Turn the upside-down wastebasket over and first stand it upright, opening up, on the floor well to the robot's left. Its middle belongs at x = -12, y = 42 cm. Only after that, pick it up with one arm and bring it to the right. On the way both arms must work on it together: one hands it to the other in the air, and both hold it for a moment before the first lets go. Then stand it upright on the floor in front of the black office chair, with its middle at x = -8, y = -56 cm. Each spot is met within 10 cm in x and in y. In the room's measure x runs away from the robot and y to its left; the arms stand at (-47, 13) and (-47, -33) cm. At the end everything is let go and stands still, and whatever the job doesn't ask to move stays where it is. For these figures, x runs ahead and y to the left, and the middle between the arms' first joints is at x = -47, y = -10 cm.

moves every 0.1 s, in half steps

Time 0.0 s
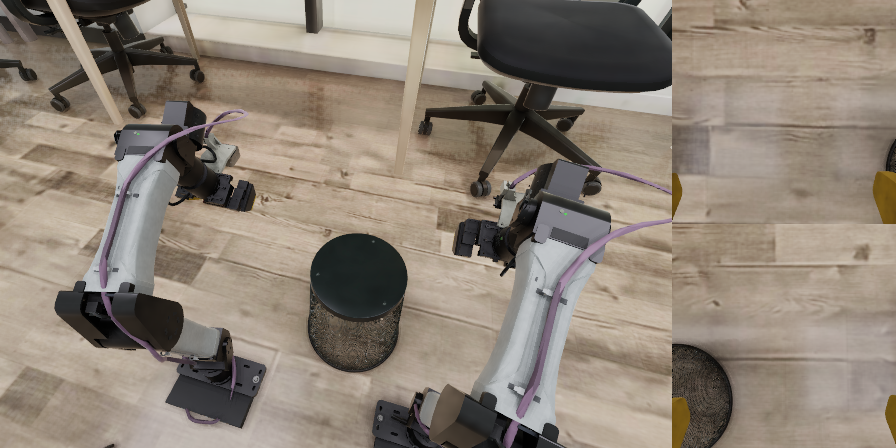C552 R572626336511588547597500475095 L439629371511590542597499476094

R500508492504494501500 L500508498503508495500
R500516484507488502500 L501514496504518493500
R487530466514476505500 L512528489508536483500
R477532456522466505500 L528534481514552476500
R459538453530456505500 L547538474521566470500
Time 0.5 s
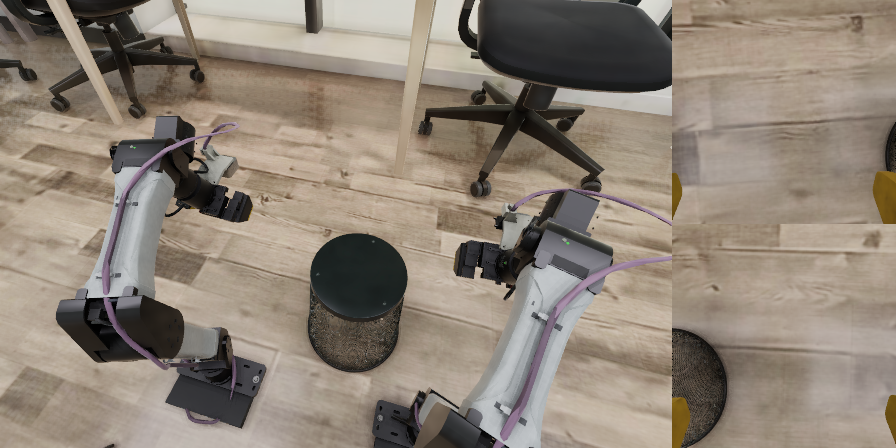C552 R573634328506587550598504482095 L438636368522589540593492464094

R448538457534448506500 L563536472525576467500
R440538466537442507500 L575534471530582464500
R435538471537440507500 L579532472531584461500
R428538475539438507500 L582532467531582459500
R421538474539438507500 L584528464531582459500
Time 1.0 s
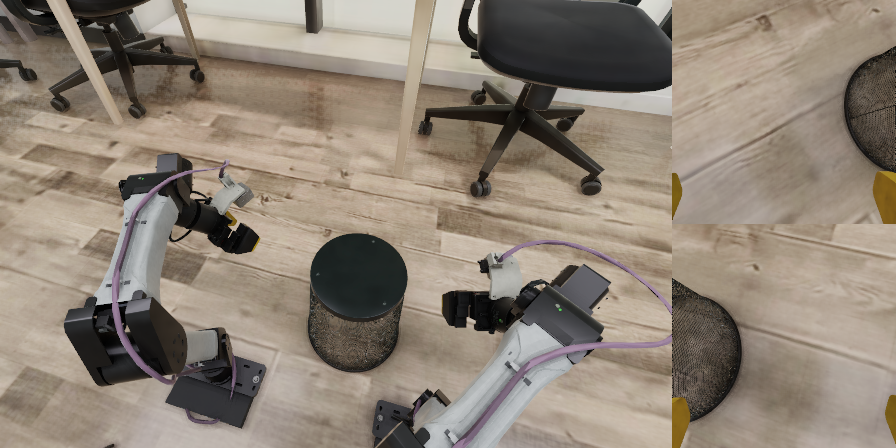C552 R566644319490578562600508505095 L447647362552579532570481431094

R415538474539438509500 L585528462530580457500
R411538475540438511500 L585530460530580457500
R408536478540440511500 L586534458528578456500
R404534481540442513500 L590532455528578454500
R405532485540444513500 L591530452528578454500
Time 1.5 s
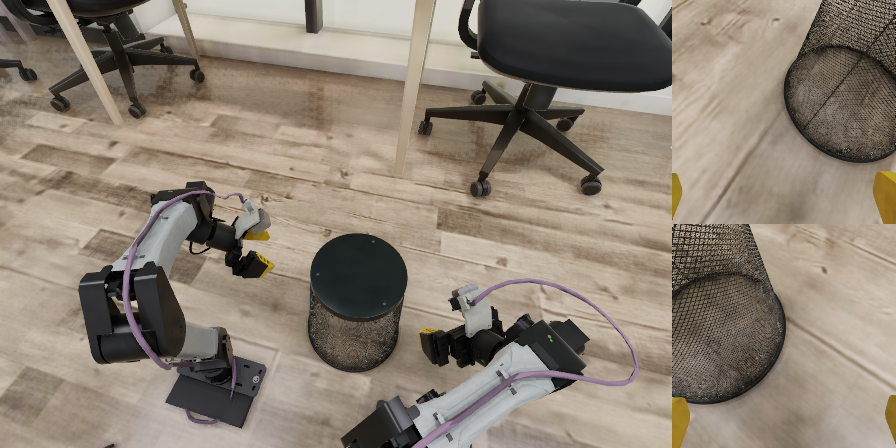C552 R552658313464565567590506543095 L462659355579561506521481404094

R406532489540446513500 L591530452527576452500
R412530495539450515500 L589528453525570452500
R415528499537454515500 L587526453523566453500
R429516506532464513500 L576514458521550460500
R447506511527476510500 L567506464516538467500
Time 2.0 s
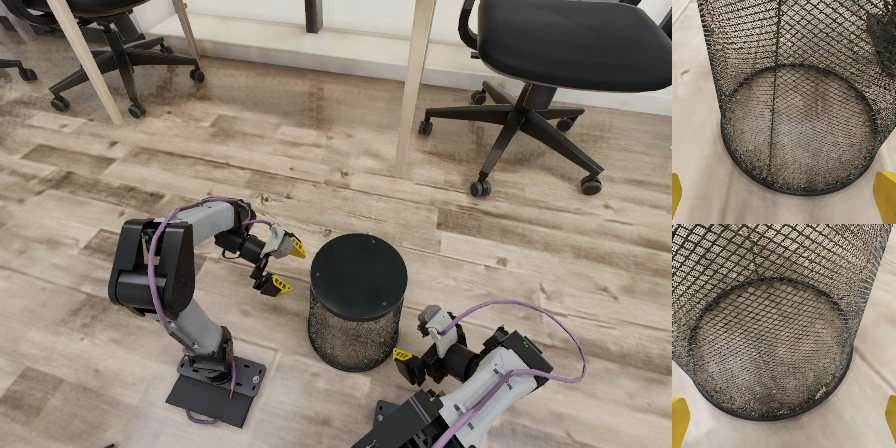C552 R538668311440552561572501569095 L478668347586545474475493404094

R470492514521490509500 L544492477510520475500
R482484511513498511500 L526488487501508481500
R487482507507502513500 L513486493495500487500
R486482503503502514500 L508488490491500488500
R486484501501502514500 L507488488489500490500
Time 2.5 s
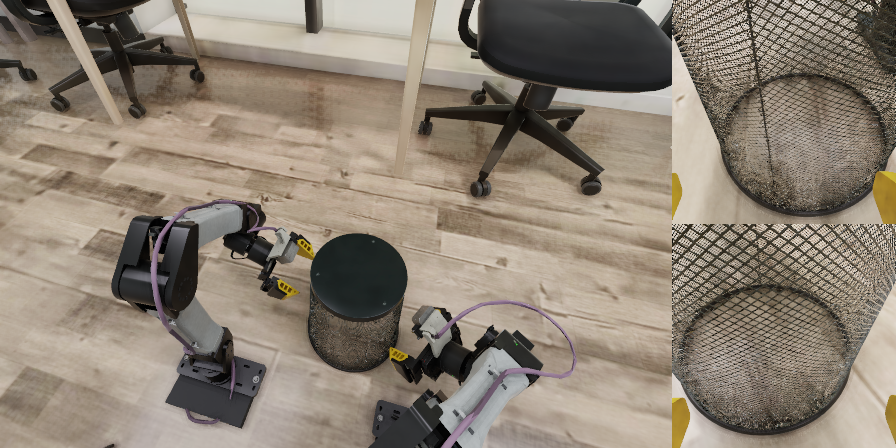C552 R537669312439549562569494572095 L482668346586542472468502405094

R485484500500504516500 L507488488489500490500
R485486498500502515500 L505488488490498492500
R487490497499502511500 L503492489491500496500
R491494496498500509500 L501496489493500498500
R495498497 L500498494
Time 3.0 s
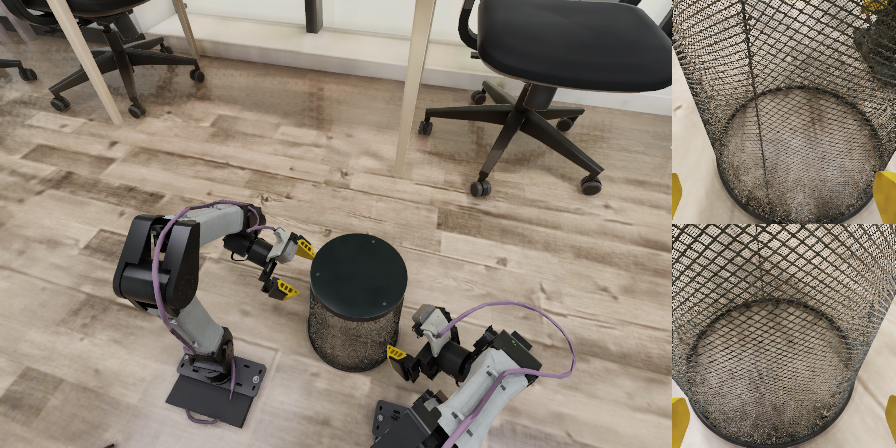C552 R535667313437544564570497571095 L482667345588537471468499405094

hold
hold
hold
hold
hold
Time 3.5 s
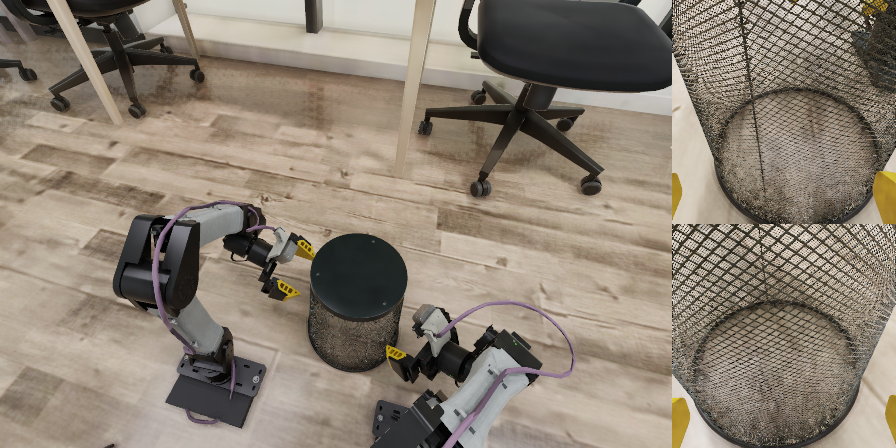C552 R535667312436544563570499571095 L482667345588537470468499405094

hold
hold
hold
R486506501 L512506491
R472510505502502501500 L526510479500502500500
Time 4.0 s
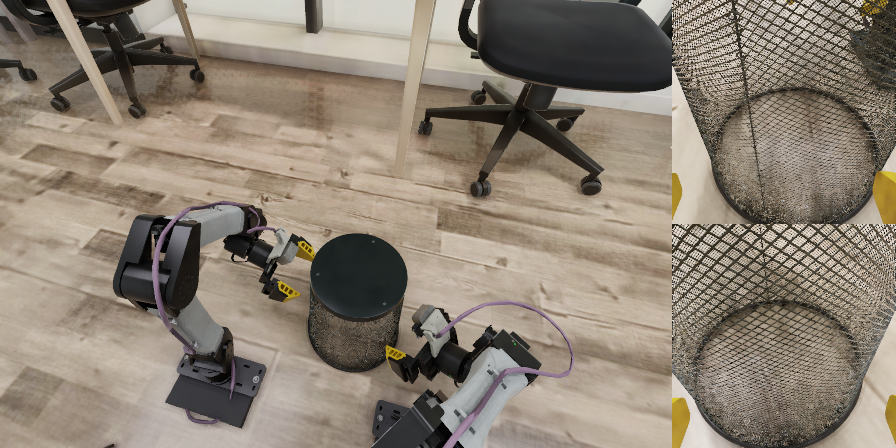C552 R533668312435544562569500572095 L483668343588537469467497406094

R466512511505504503500 L537510474499502496500
R470506522508508506500 L539500482502498493500
R481498546506508509500 L531494509504492491500
R488492567503504512500 L523490527506486490500
R491490593504496516500 L510488549501484487500
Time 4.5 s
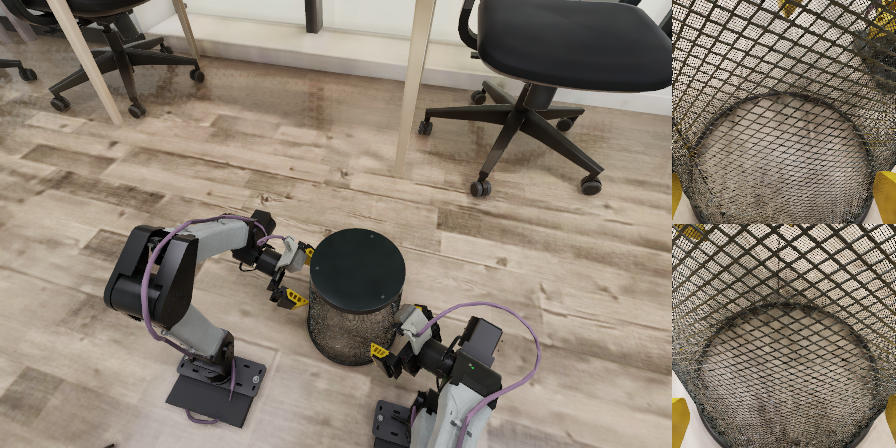C552 R527670315436543564568494573095 L487670341588537471469497405094

R489486612505488519500 L501488560499482486500
R483484622510480522500 L493488572498482484500
R500500500500500500500 L500500500500500500500
R500500500500500500500 L500500500500500500500
R499490471505504497500 L505498478502506501500
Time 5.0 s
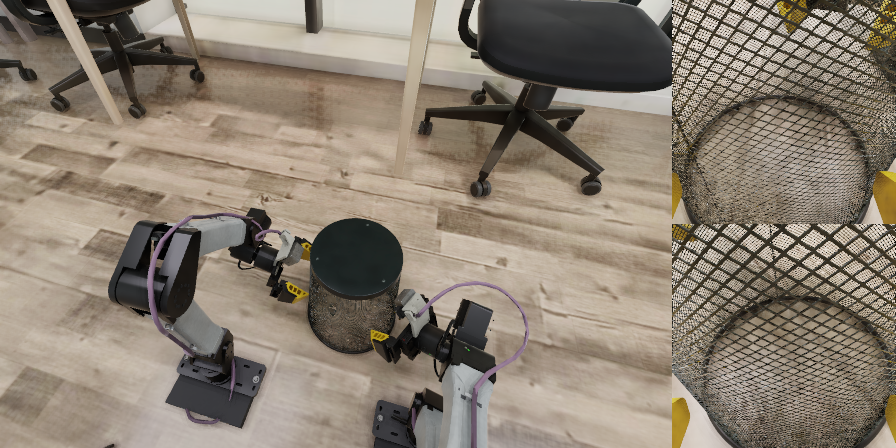C552 R528672322434543561568502573095 L486671346591534476476495403094

R496494491 L500498492
hold
R499496502
R499494502
R499494502
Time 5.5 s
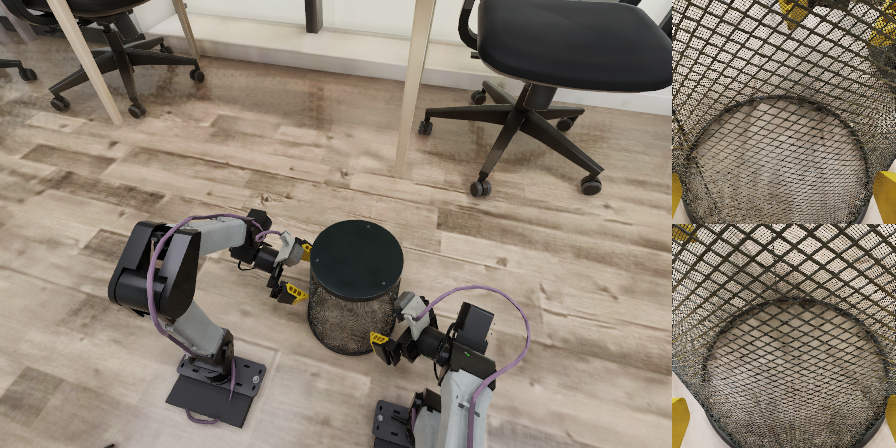C552 R528672321434543561568501573095 L486671345591534475475495403094

R499494502
R499494502
R499496502
R499496502
R499496502
R499496502
R495492512504496501500 L502496508
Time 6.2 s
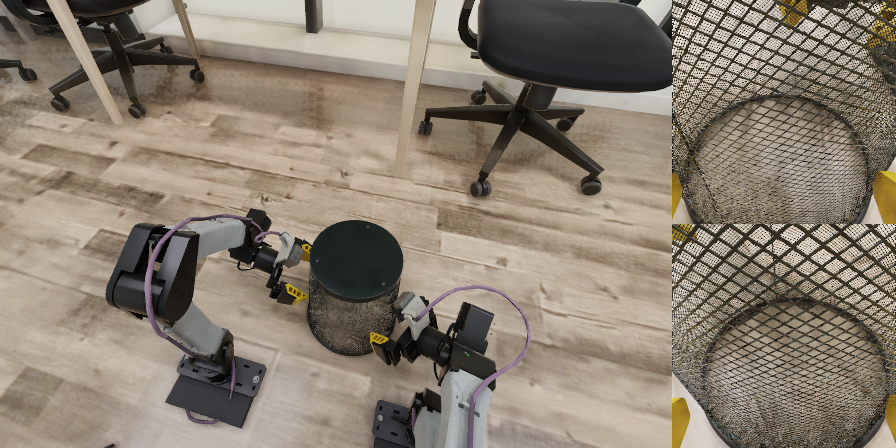C552 R527672321434543561568501573095 L486671345591534476475496403094

R491488523505496503500 L505494511502500500500
R490484533507494502500 L508490515503500497500
R487480538509492504500 L510486516
R487474540512492505500 L513482517502502493500
R488468542512490507500 L512476515502502491500
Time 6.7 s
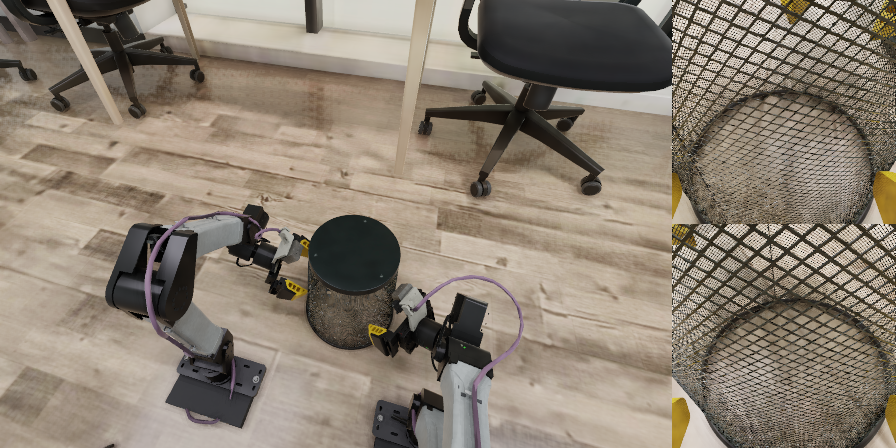C552 R527672326433543560568502574095 L485671349590538480478499402094

R488466544515488509500 L513474517501502487500
R488464544517486508500 L511474518498502484500
R485464547517484510500 L510476522498500482500
R484464550519482512500 L508476523497498480500
R483464556520482514500 L507474527497496478500
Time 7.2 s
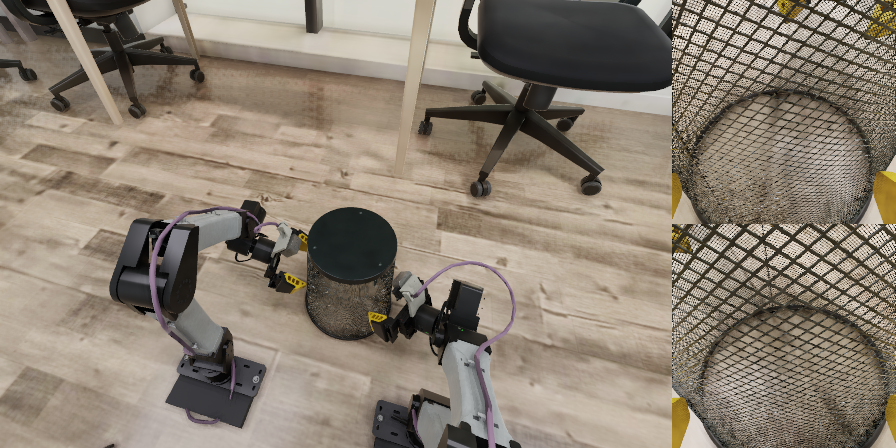C552 R527672334429539559565503576095 L483670353591538483482499402094

R482464560520480514500 L506474533498494476500
R480464567522478515500 L506474542498492474500
R480464575522476515500 L504474547497492472500
R479470582520476515500 L504474555497490472500
R477470588518474514500 L503474559497488472500
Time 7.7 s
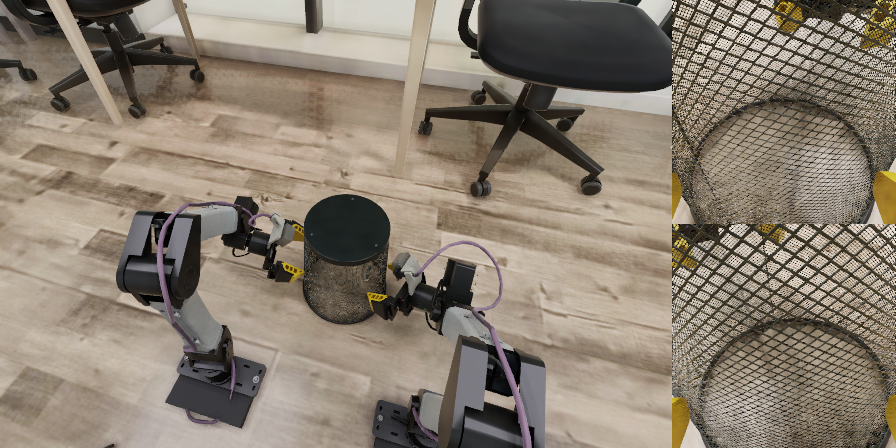C552 R526672345422531554558505581095 L481670361594533490490500401094

R476470593517474512500 L501476562500486475500
R475470595517474510500 L500476564500486477500
R475470597517474510500 L500476566500486477500
R475472597517474508500 L501476568498486478500
R475476597515472509500 L503478567500486477500
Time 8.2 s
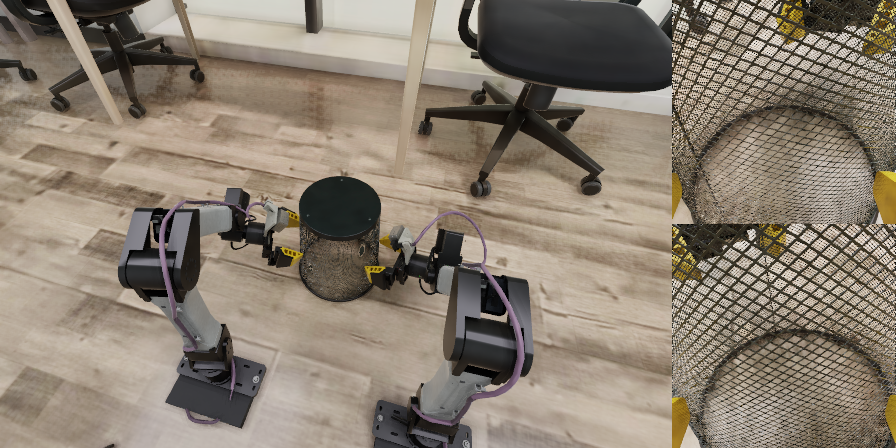C552 R523672366413524543545506589095 L477670375596528506506501400094

R474480593514474507500 L502484564500488477500
R474484579512476507500 L503486553501492479500
R477486564512478505500 L505486546501496479500
R479486538509484504500 L509486527502500483500
R480488518507488504500 L509488512502504485500
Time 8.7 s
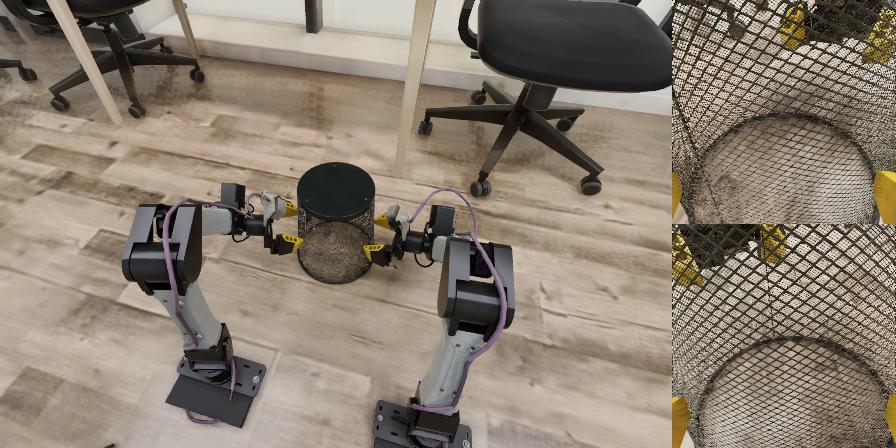C552 R522672380409520535537504593095 L476670385596524515516499401094

R480488503507490502500 L510488499501508487500
R482488502507490502500 L510488498503508487500
R482488502507490502500 L510488499503508489500
R482488502507490502500 L510488499503508489500
R482488501507492502500 L510490498504508491500
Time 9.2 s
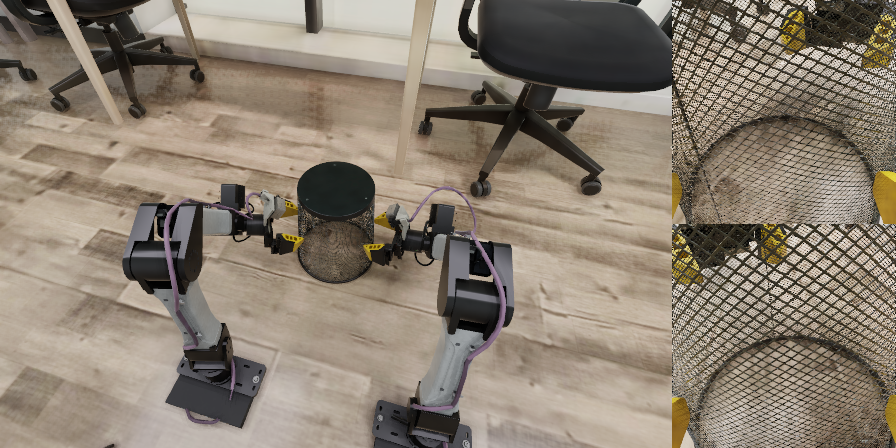C552 R522672380409520535536503593095 L476670385596522515516498401094

R483488498505492503500 L509490496504508491500
R483490496505492503500 L509490494502508493500
R484490496505492503500 L509490494503506495500
R484490496505492503500 L510490491503506495500
R484490496503494503500 L510490491503506497500
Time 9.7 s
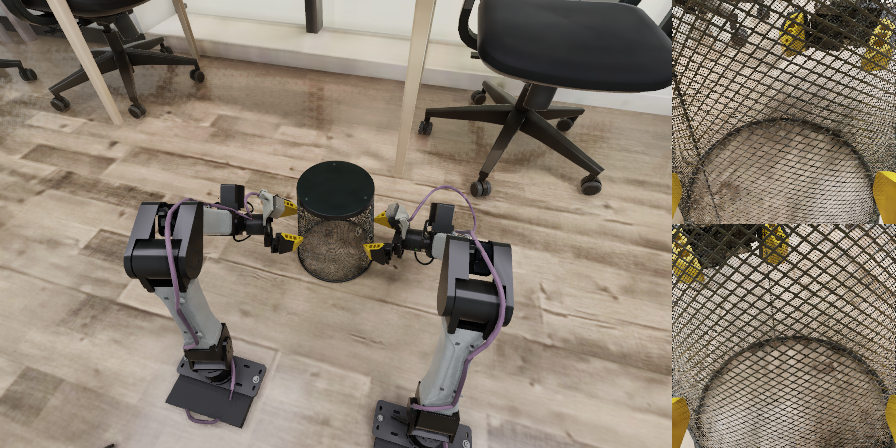C552 R522671381408520535536502593095 L475669386597520515516498401094

R484492494503494503500 L510492491503506497500
R484492494503494505500 L510492491503506497500
R484492494503494503500 L510492491503506497500
R484492494501494504500 L510492491501506498500
R483494492501494504500 L510492489501506498500
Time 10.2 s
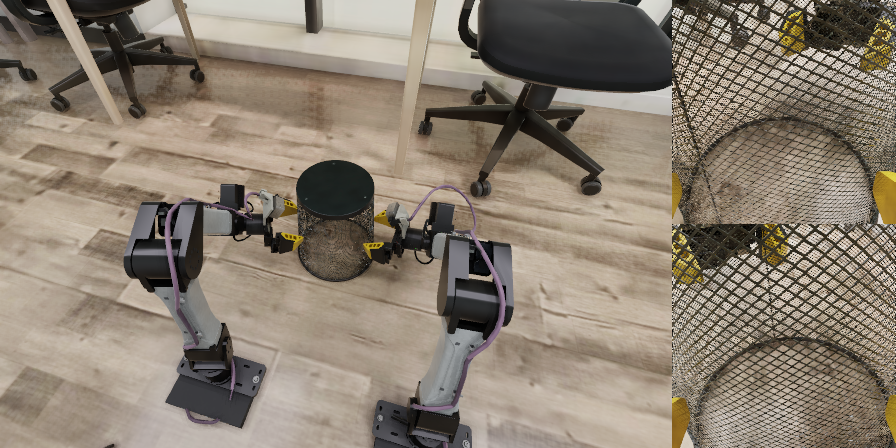C552 R522671381408520535536501593095 L475669386597520515516499401094

R483494492501494504500 L510492489501506498500
R483494492501494504500 L510492489501506498500
R484492500501492504500 L508490498501506498500
R485488508501492504500 L508486506501506498500
R473488509501492504500 L518486506501506498500
R464488505501494504500 L531486500503506497500
R456484499501494504500 L540482494503506497500
R448482497501494504500 L547480488503508497500
